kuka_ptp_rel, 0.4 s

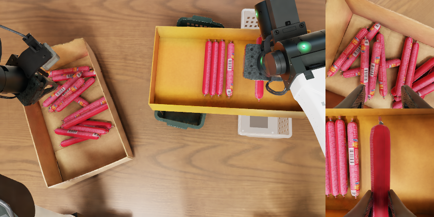R joints 17 104 96 -65 2 18, 388 -152 204, 29 3 -96, -6 -100 -5, 16. L joints 23 106 91 -69 24 67, 366 340 170, 25 -32 -91, -70 -71 6, 36. Camera 144 -3 875, 21 9 -97, 2 -100 -9

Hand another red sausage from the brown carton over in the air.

R: PTP_REL {A1 0.57, A2 0.73, A3 0.48, A4 0.10, A5 0.23, A6 0.45}
R: GRIP(10.5)
L: PTP_REL {A1 0.77, A2 1.23, A3 1.13, A4 0.06, A5 -0.80, A6 2.23}
L: GRIP(36.3)
